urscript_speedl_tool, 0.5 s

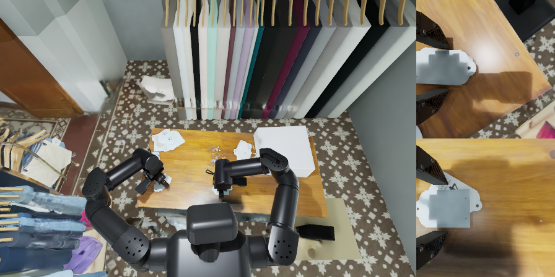R 84 1280 323, 0 100 3, -4 3 -100, 79. L -277 1275 357, 0 100 0, -80 0 60, 73. Camera 1285, 0 89 46, 100 -1 0

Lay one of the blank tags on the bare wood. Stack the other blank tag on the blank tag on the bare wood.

speedl(in_tool([0.001, 0.003, 0.001, -0.01, 0.01, 0.00]), a=5) # right
rq_move(106) # right
speedl(in_tool([0.000, -0.001, -0.001, 0.00, 0.00, 0.00]), a=5) # left
rq_move(120) # left
